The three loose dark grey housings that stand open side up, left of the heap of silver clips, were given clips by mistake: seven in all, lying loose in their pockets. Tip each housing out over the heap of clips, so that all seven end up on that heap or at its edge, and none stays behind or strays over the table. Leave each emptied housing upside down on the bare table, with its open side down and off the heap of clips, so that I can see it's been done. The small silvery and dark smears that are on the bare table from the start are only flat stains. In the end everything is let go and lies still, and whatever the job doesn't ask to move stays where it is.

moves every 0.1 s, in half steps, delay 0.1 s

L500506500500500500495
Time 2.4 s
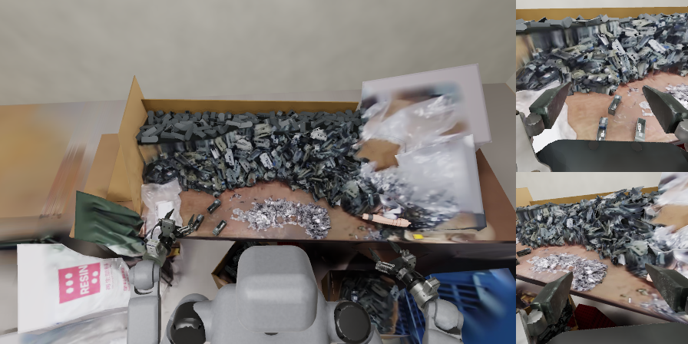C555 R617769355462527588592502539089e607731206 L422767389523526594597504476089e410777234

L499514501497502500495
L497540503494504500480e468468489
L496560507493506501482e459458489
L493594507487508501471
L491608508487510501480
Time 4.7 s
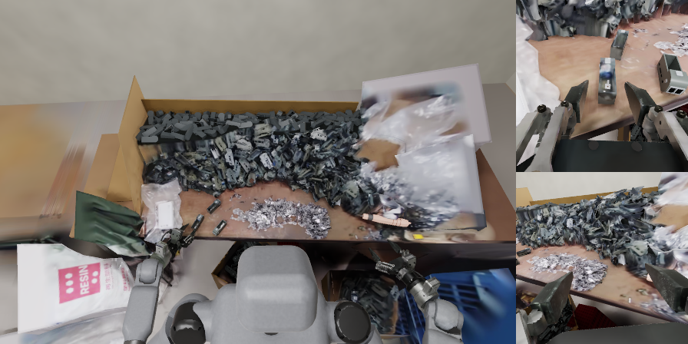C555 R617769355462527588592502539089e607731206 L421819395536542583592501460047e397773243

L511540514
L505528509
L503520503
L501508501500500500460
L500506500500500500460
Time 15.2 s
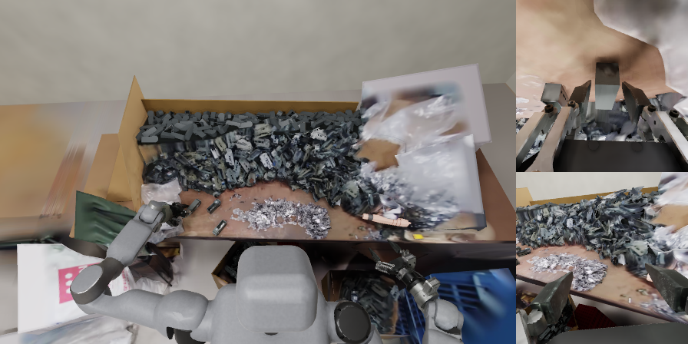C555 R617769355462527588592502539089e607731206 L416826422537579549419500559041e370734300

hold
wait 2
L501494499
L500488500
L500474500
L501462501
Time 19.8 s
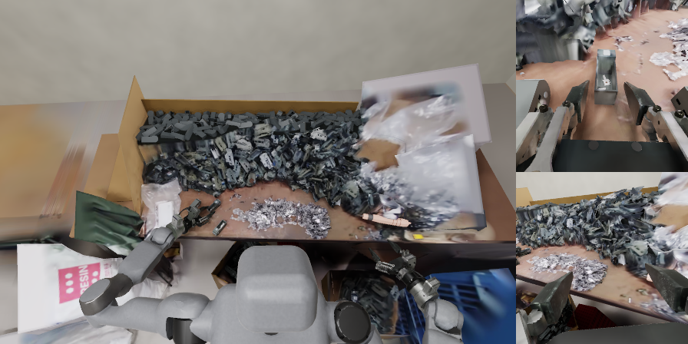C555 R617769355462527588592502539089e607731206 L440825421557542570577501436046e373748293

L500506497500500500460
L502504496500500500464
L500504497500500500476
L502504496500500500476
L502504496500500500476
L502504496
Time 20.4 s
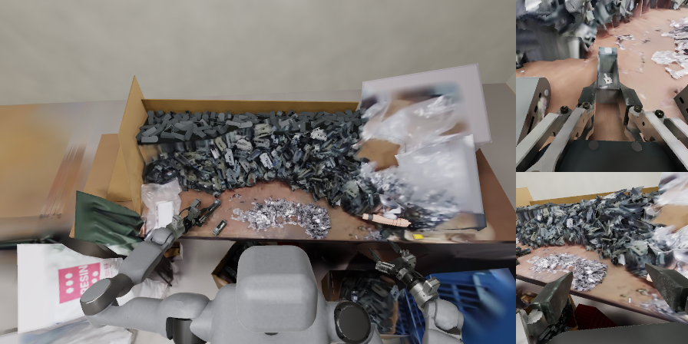C555 R617769355462527588592502539089e607731206 L440826421557542570577501437025e373748293

L502504496
L502504496
L502504496
L500504497
L500504497
L500504497
L500504497
L500504497
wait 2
L501496499
L501488499
L501468499
L500448503
L511434509
L521432511506500500490
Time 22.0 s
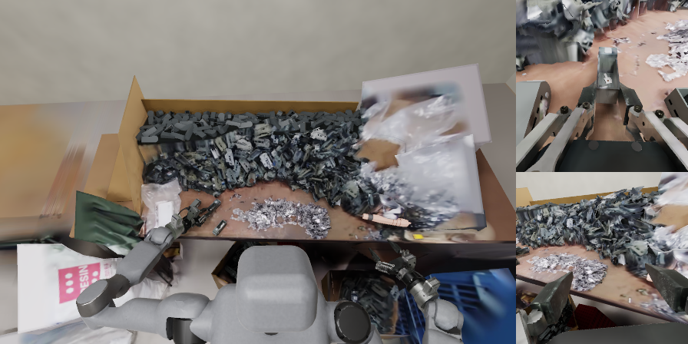C555 R617769355462527588592502539089e607731206 L441822420557544570577500437025e372746292

L551444510513506505490
L572458512517508509490
L607472512525516518490
L628478514535520525490
L650482513541526532490
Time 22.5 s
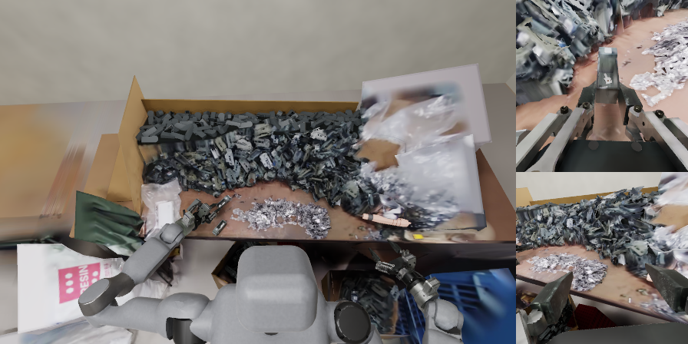C555 R617769355462527588592502539089e607731206 L456814422557541571571519432025e374749294

L658484510546530540490
L662480515551530543490
L662480515552530544490
L662484512552528544490
L658482513554528545490
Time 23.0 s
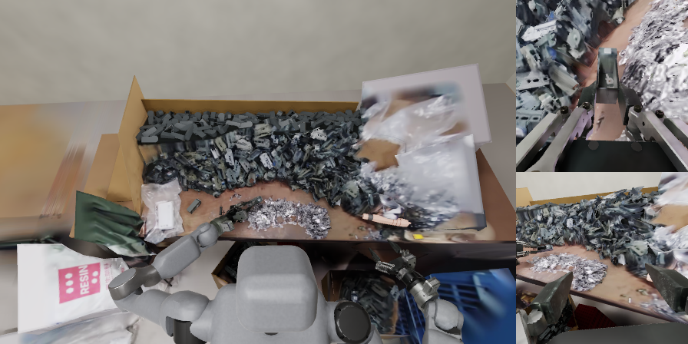C555 R617769355462527588592502539089e607731206 L495814424561534571534570437025e387765308

L640490511547526544490
L623490514541522541490
L593492514534516534490
L575492509526514525490
L541496508517508515490
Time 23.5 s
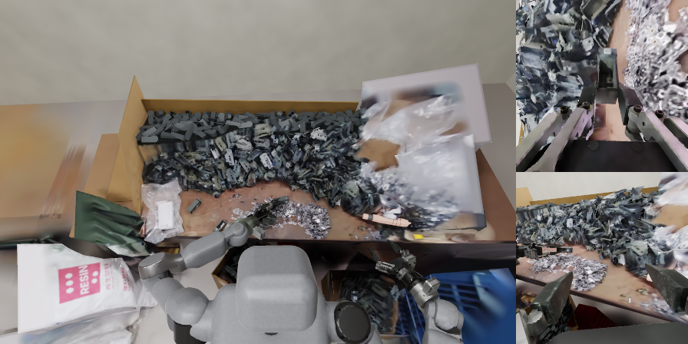C555 R617769355462527588592502539089e607731206 L527813426564531571493594466025e403772325

L522492509510504507490
L507492507506500503490
L504488507
L501490504
L501490504
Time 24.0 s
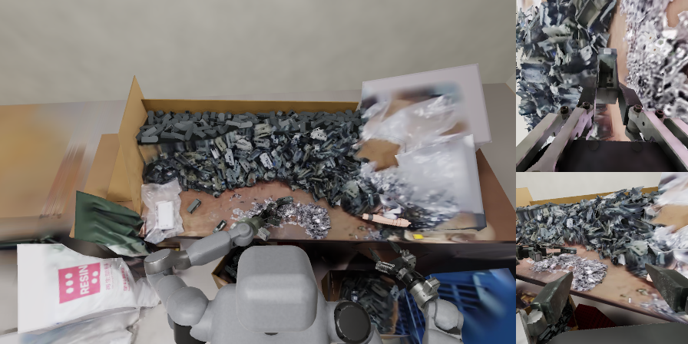C555 R617769355462527588592502539089e607731206 L531813426563530571486595472025e406772328

L501490504
L501490504
L501490504
L501492504
L501492504
L500494503
L500496503
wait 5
L503502500510506513490
L504506499520512525490
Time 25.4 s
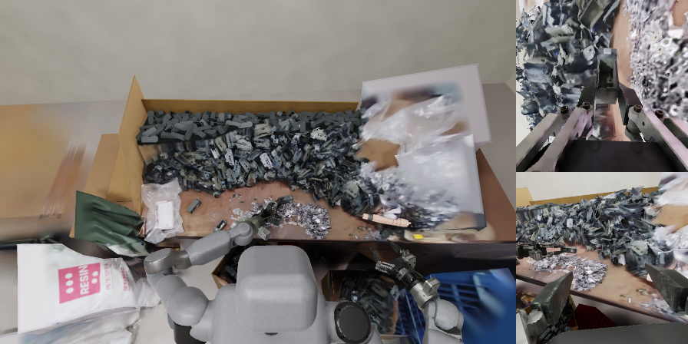C555 R617769355462527588592502539089e607731206 L531812427564530571485595474025e406771329

L507508499533518538490
L507510496541520547490
L506506497536518541490
L507502496529514533490
L506498497526512530490
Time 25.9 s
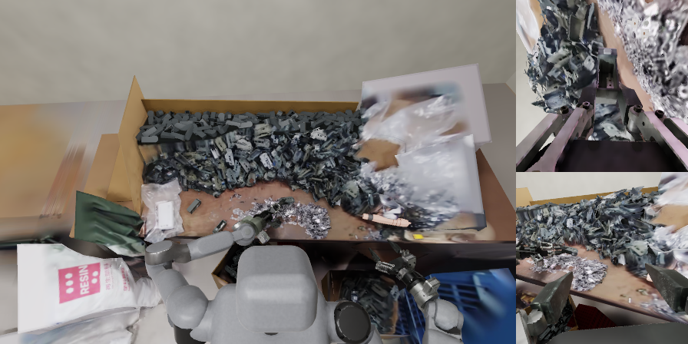C555 R617769355462527588592502539089e607731206 L533813426564530571455589504025e406766335

L509498495523512528490
L509494495523512525490
L507492493523512525490
L507492493523512528490
L509492492525514529490
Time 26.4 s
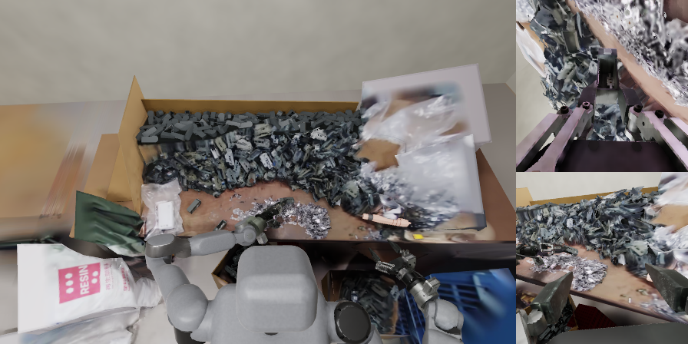C555 R617769355462527588592502539089e607731206 L534812426564530571434569530025e407759340

L512492489530516535490
L512496489536518541490
L516496485544524549490
L515500486549526555490
L512502489540520545490
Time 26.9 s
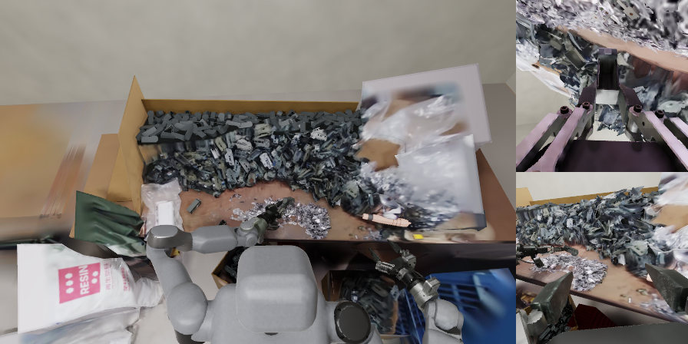C555 R617769355462527588592502539089e607731206 L537810424564531570423526559025e409752347

L507506490529516533490
L504504493514508517490
L500504497504502504490
hold
hold
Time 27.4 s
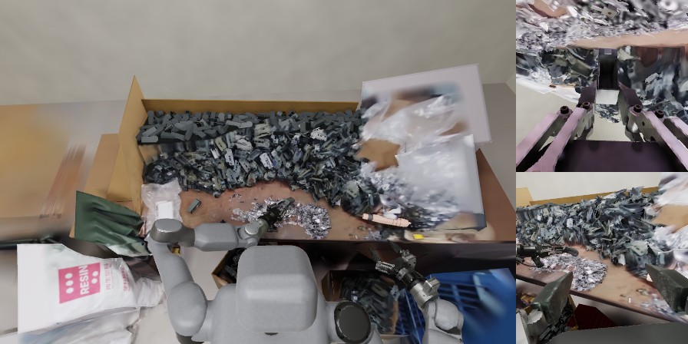C555 R617769355462527588592502539089e607731206 L538811423564531570426500568025e411747350

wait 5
L497492500
L494484500
L476468501
L463456502500498500490
L435460504
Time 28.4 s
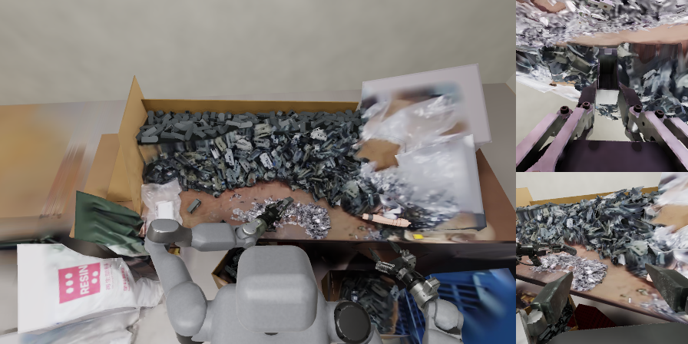C555 R617769355462527588592502539089e607731206 L535808423564531570426500568025e407745349

L421468500500498500490
L388486504499494501490
L378492499
L361496502499496501490
L356496504499494501490
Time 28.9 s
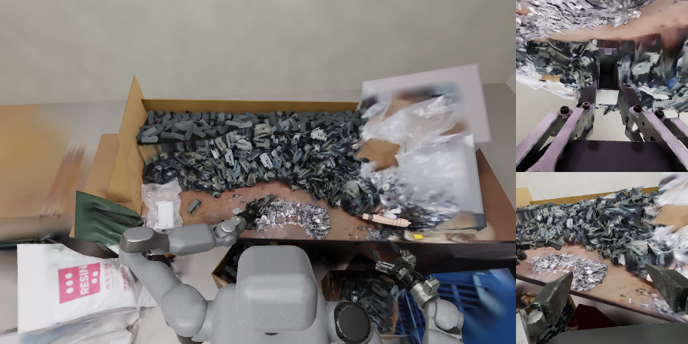C555 R617769355462527588592502539089e607731206 L509803423562532571425500566025e390737336

L356494504499494501490
L356494504500494500490
L356494504501494501490
L355500507500492503490
L370500507499494501508
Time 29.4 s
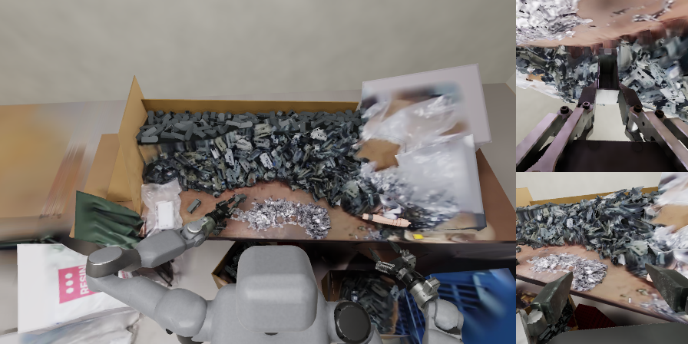C555 R617769355462527588592502539089e607731206 L477803423560533573423500563025e375731316

L384502508499494501500
L408514507
L429528506
L456542503
L470548503
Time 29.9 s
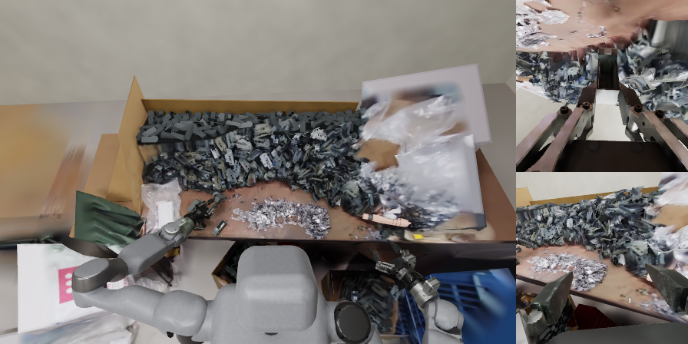C555 R617769355462527588592502539089e607731206 L451807424557534575420500561025e370728305

L490544501496498504500
L496536498491498505500
L497526497487500510500
L496526496484500512500
L495522491483500514500
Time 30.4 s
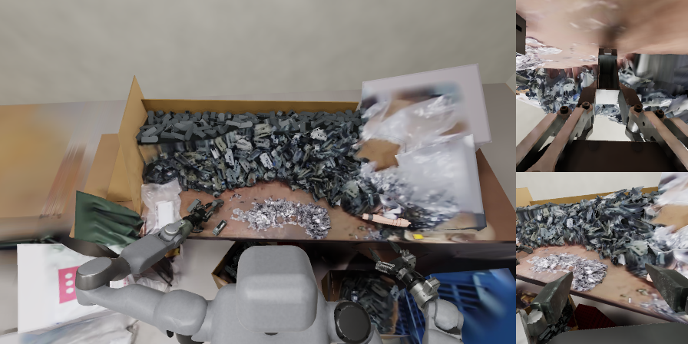C555 R617769355462527588592502539089e607731206 L448816424554542573420500560025e371730306

L489534483478500515500
L486536480480500514500
L488528481484500509500
L489526483488500508500
L491522484493498504500
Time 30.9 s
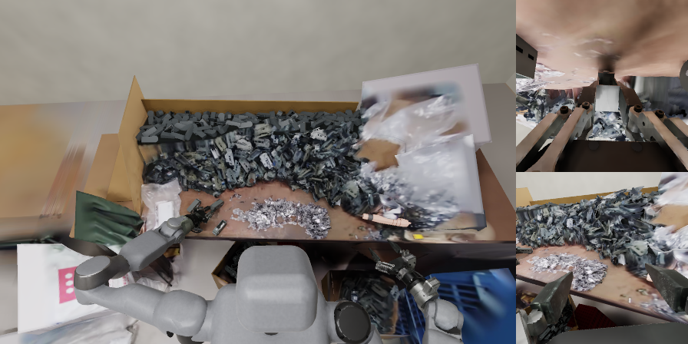C555 R617769355462527588592502539089e607731206 L445823421549558565420500560025e371728306

L492518486
L493516487
L495510491499500501517
L497506494499500501517
L497502497499500501514
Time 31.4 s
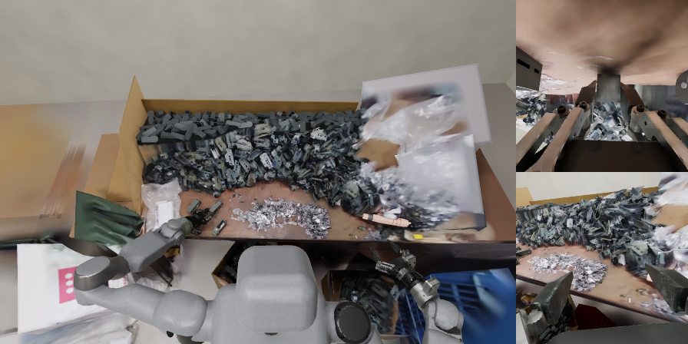C555 R617769355462527588592502539089e607731206 L444826419548560564420501560033e371728306

L499500499500500500505
hold
hold
hold
hold
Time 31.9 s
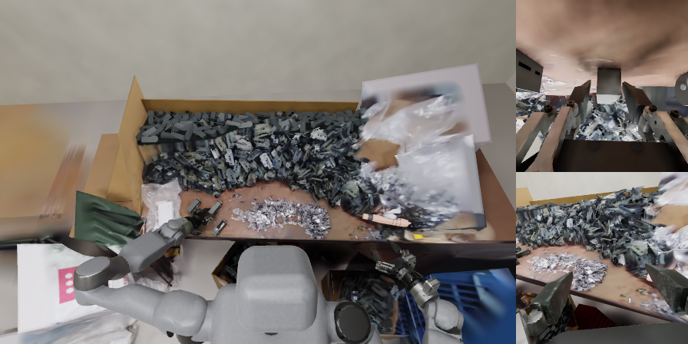C555 R617769355462527588592502539089e607731206 L444826419548560564420501560041e371728306

hold
L500494500
L501488501
L501474501
L501458501
L501448501499498496500
L504446499499494490500
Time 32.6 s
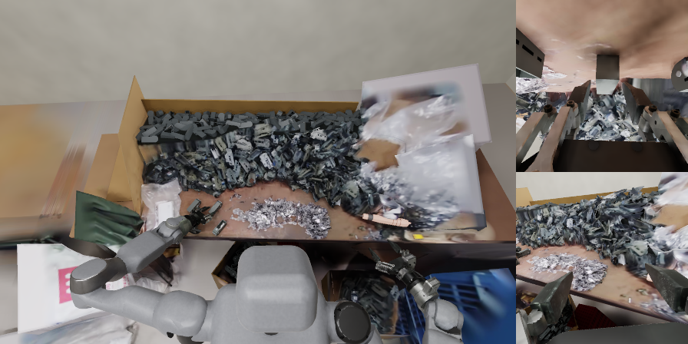C555 R617769355462527588592502539089e607731206 L443821418548560564419501559041e370727303

L504452493496484476505
L505462485493476463505
L505482473482466446500
L505492468472460433500
L505502459463456425500
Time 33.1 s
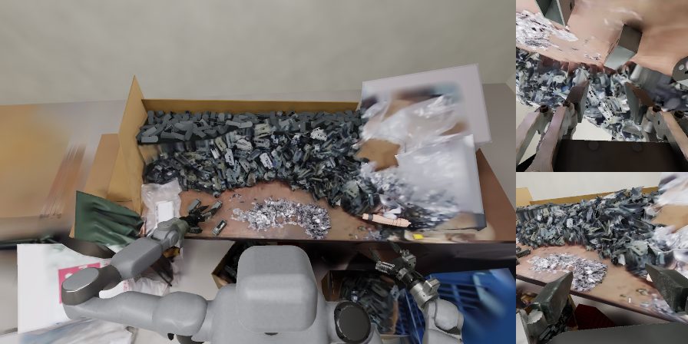C555 R617769355462527588592502539089e607731206 L444811415552549570415536539046e368725295

L504502458456452421500
L507502455450452418500
L510502455447454418500
L510502455443456419500
L508500454440456419500
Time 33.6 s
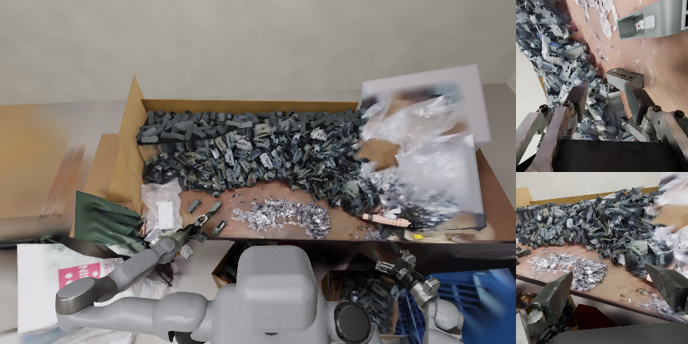C555 R617769355462527588592502539089e607731206 L444811406553541574461589478046e367724288

L510498455442456420500
L511502454442456420500
L511504454443456419500
L510504455444456421500
L510508458446460428500
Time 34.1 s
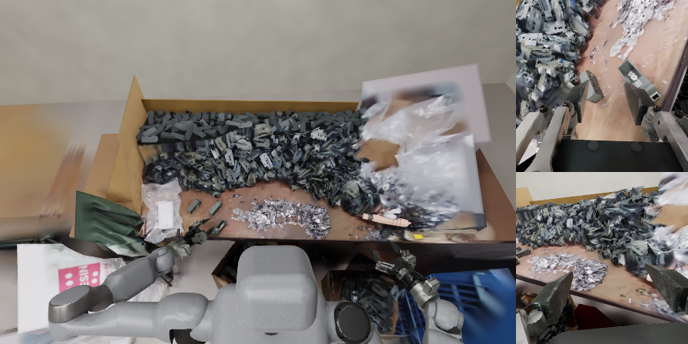C555 R617769355462527588592502539089e607731206 L445812395552541574545561435046e366721282

L510510461450464432500
L508512471462472448500
L505514476471478461500
L505510485482486475500
L503508489490494487500
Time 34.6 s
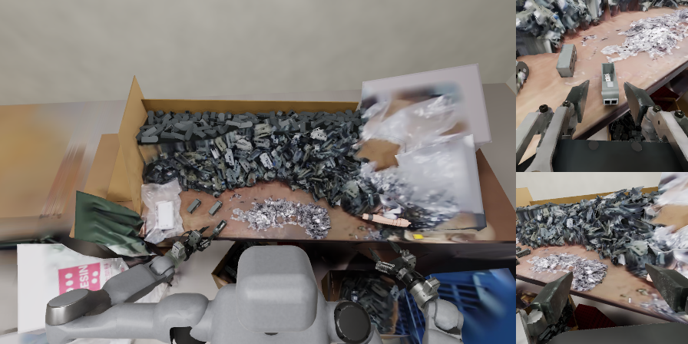C555 R617769355462527588592502539089e607731206 L446815388552543574580506440046e366719280

L503502494497498494500
hold
hold
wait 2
L503506503
L505510506
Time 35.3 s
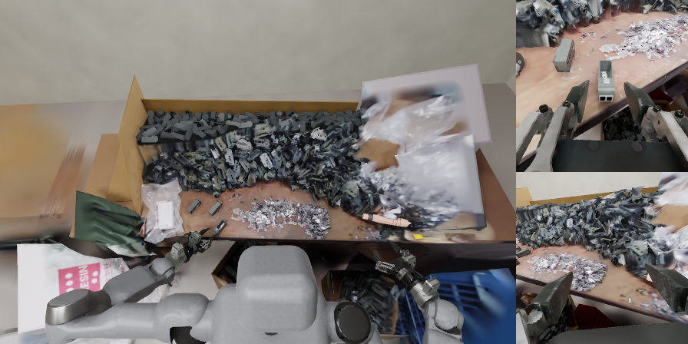C555 R617769355462527588592502539089e607731206 L446815387552542574581501442046e366720281

L511526512
L514538515500498500500
L512544516
L511544514499496499500
L505532509
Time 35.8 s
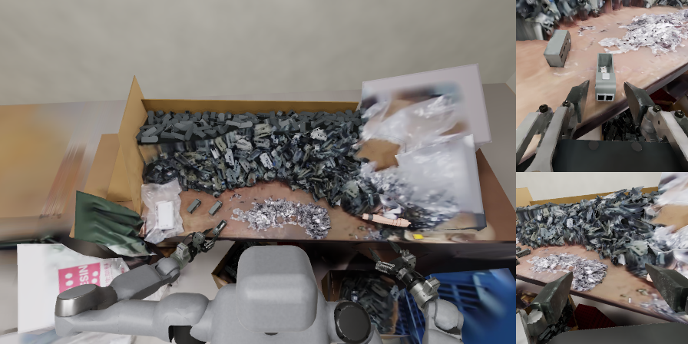C555 R617769355462527588592502539089e607731206 L449823390552542575582501443046e367725286

L503520503
L499508501500500500460
L500504500500500500460
L501502501500500500464
L501502501500500500476
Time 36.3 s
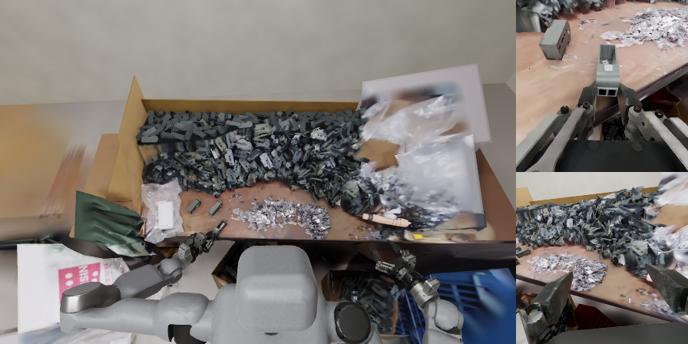C555 R617769355462527588592502539089e607731206 L449826390551542575583500444025e367728288

L501502501500500500476
L500500500500500500476
hold
L500494500
L500488500
L500466500
L503450500
L513440507503502500490
L524440511
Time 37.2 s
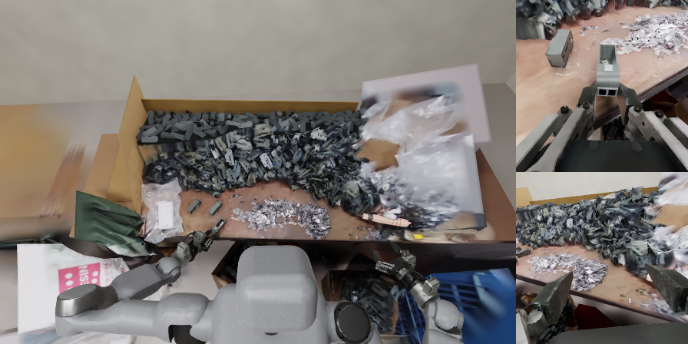C555 R617769355462527588592502539089e607731206 L449820390551543575583501444025e367726286

L545452521508510506490
L563466529514514509490
L588482541523522519490
L606490548532528528490
L619492559540534537490
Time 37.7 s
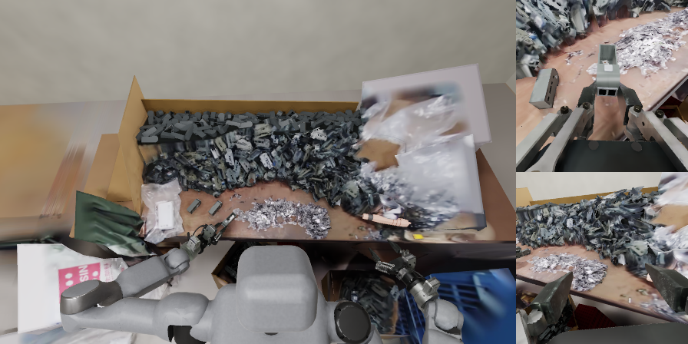C555 R617769355462527588592502539089e607731206 L464813397556540573573518434025e368731291

L624494565545538542490
L625492569550538544490
L625494569552538547490
L624496567554536545490
L623498566554536545490
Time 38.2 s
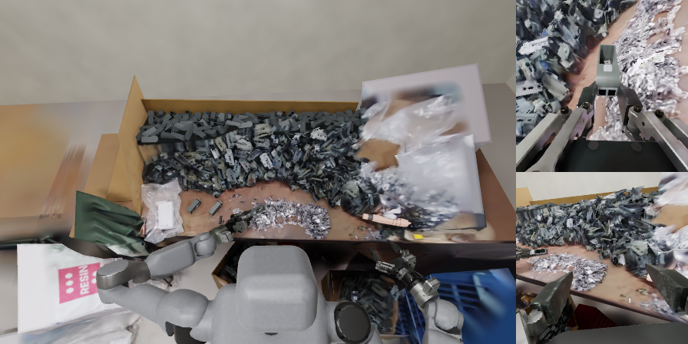C555 R617769355462527588592502539089e607731206 L497812412566533568531570436025e379749312

L609502560551532543490
L596500558547528538490
L571504546537522531490
L554502537529516525490
L530504524517510515490
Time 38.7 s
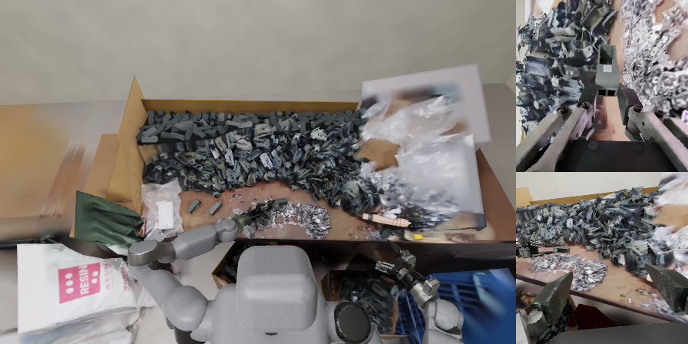C555 R617769355462527588592502539089e607731206 L522812424573529562489594468025e395756332

L519500515508506509490
L503500509
L501498504
hold
hold
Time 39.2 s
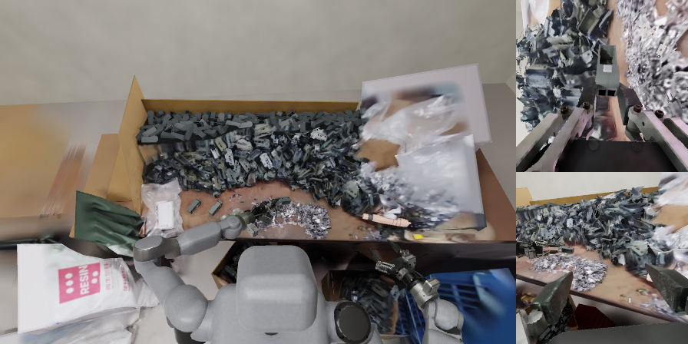C555 R617769355462527588592502539089e607731206 L526812426573530561482595474025e399756336

L503500503512504510490
L506504503526510519490
L510504502539516532490
L508506500546518540490
L511498498541518535490
L510500496535514528490
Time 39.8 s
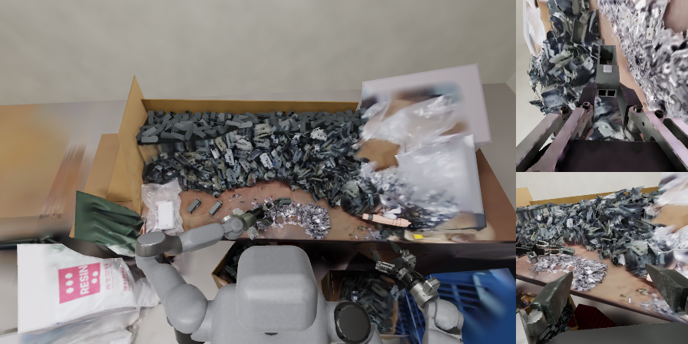C555 R617769355462527588592502539089e607731206 L528813426573530561458591506025e400753339

L509494497529512525490
L509494495526512522490
L510486496526512522490
L510490493526512522490
L512486492529512522490
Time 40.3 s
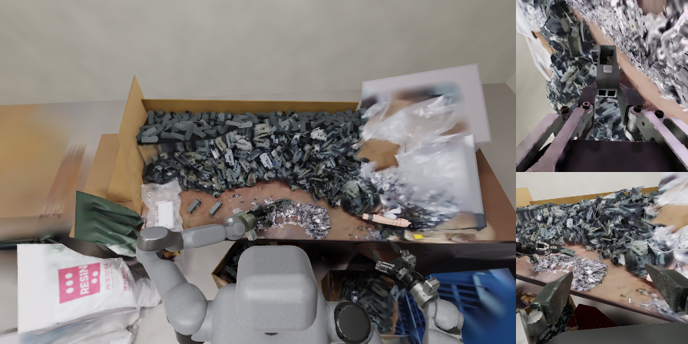C555 R617769355462527588592502539089e607731206 L529812425573530561442574534025e402748343

L512490492528512523490
L514490489534516531490
L514488489544518535490
L516490485550522541490
L519494479555524547490
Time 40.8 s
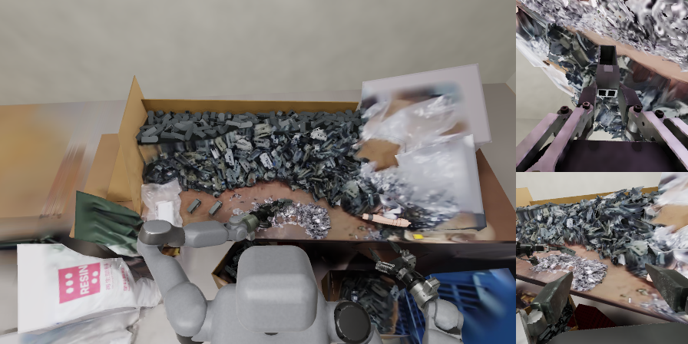C555 R617769355462527588592502539089e607731206 L532810423573530561432539562025e404742347

L516494485546520540490
L513500485533516529490
L504500493517508515490
L502500496
hold
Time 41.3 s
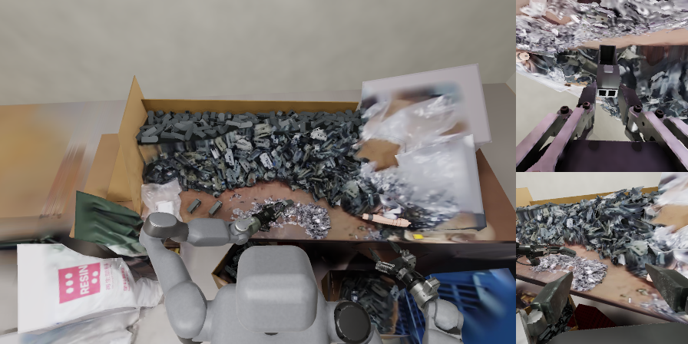C555 R617769355462527588592502539089e607731206 L535810420573531560437500577025e407736352

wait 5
L497492500
L494486500
L479470498
L465460495
L439464491
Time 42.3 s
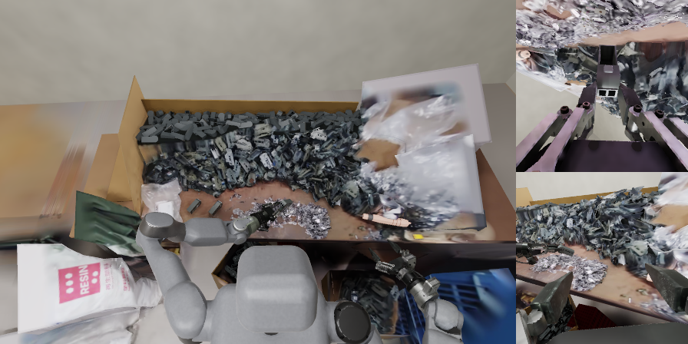C555 R617769355462527588592502539089e607731206 L532806419573532560437500577025e404734350

L423474485500498500490
L394490481
L382496477499498501490
L365500479499494501490
L365498476
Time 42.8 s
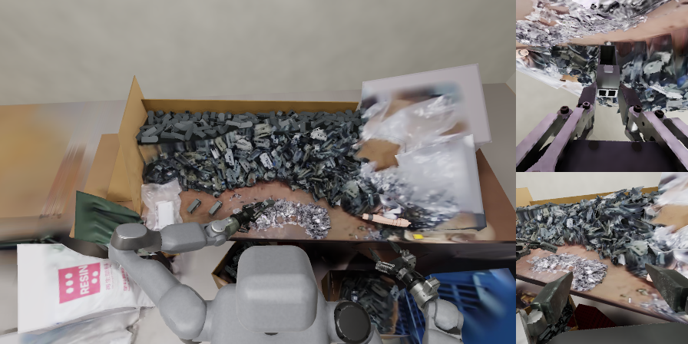C555 R617769355462527588592502539089e607731206 L507802416572532561435500576025e386727334

L362500473499496499490
L358500477499496501490
L359498479
L362498482499496501490
L374500489500494500508
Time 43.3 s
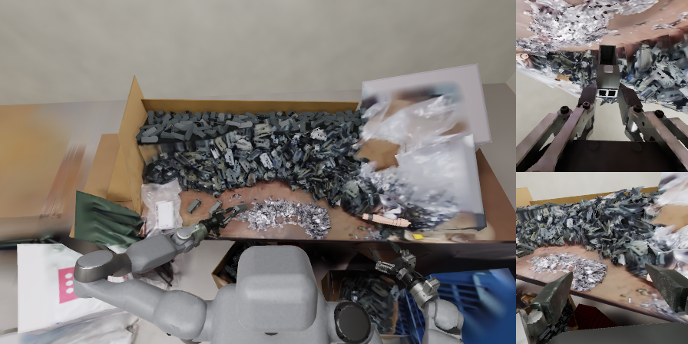C555 R617769355462527588592502539089e607731206 L473802408571534562434501575025e371723309

L387502488501494501500
L414520490
L431532494
L458544496
L470550498499498501500
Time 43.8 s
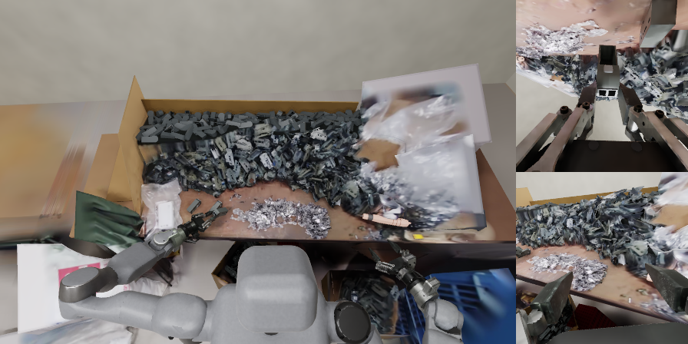C555 R617769355462527588592502539089e607731206 L451806406569533564432500573025e368721296

L489544497494498505500
L496538498491500508500
L499526499490500512500
L497524497487500515500
L490524493485500517500
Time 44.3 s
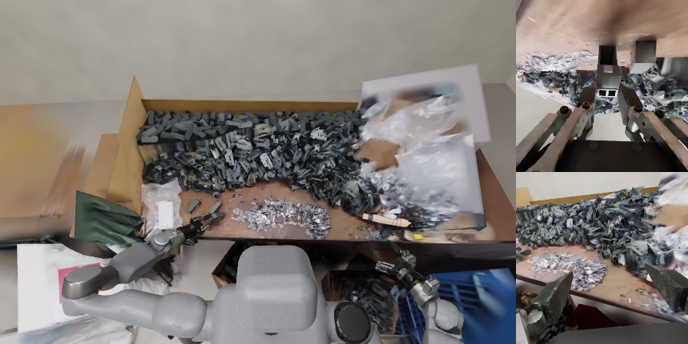C555 R617769355462527588592502539089e607731206 L448815405566542562431500573025e368722298

L485532487484500518500
L485528487484500515500
L488526487485500514500
L488522487493500510500
L489518488497500506500
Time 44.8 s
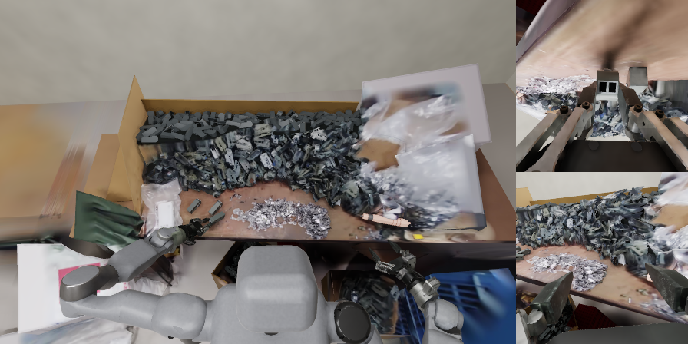C555 R617769355462527588592502539089e607731206 L445822402559558556431501573025e368721297

L490516490
L492514491
L492510494497500500517
L493508496497500500517
L494504500499500501514
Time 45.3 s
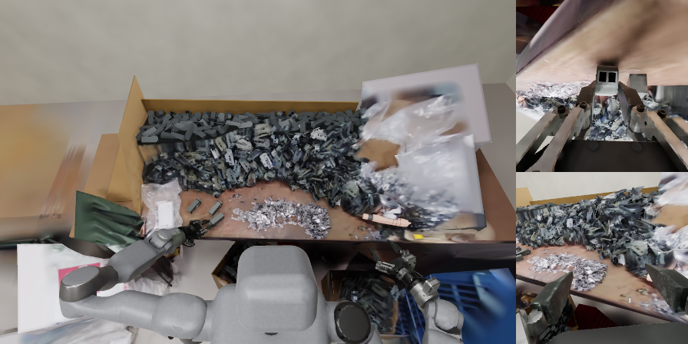C555 R617769355462527588592502539089e607731206 L444824401559560555431501573033e368721296

L497502500499500501505
hold
hold
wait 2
L499494501
L499490501
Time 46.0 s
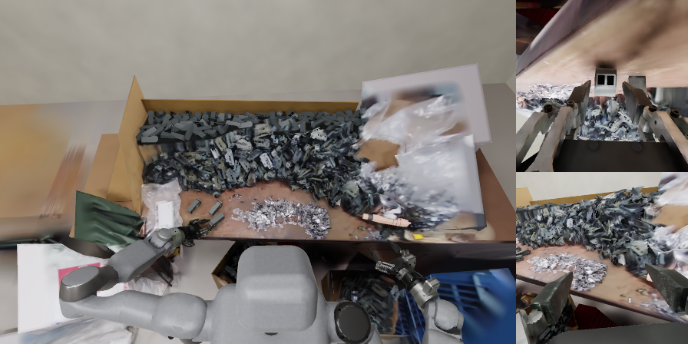C555 R617769355462527588592502539089e607731206 L444824401558561554431501573041e368721296

L499470501
L501452499
L495432494504500499500
L490424487506500497500
L470422468507500493500
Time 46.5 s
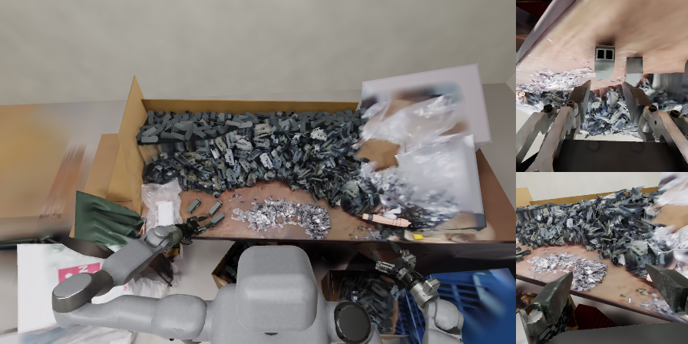C555 R617769355462527588592502539089e607731206 L442814400558560555431501572041e367719288

L456418453510500490500
L442432447509498492500
L448440448510500490500
L462462462507500493500
L474482475503500497500
